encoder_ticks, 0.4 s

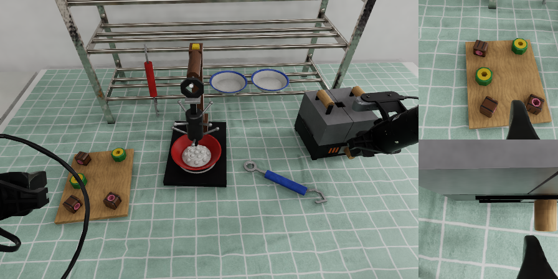R joints -7 98 -58 14 32 -25, 384 -324 79, 41 5 -91, 12 -99 0, 30. L joints -1 36 -32 -2 35 -1, 228 290 215, 79 -1 -61, -1 -100 0, 34. Camera 0 29 528, 69 -2 -72, -3 -100 -1
1968,3167,1384,2203,2413,1766,30,2041,2463,1684,2031,2449,2034,34

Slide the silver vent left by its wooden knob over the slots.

1977,3230,1380,2227,2349,1746,31,2041,2463,1684,2031,2449,2034,35
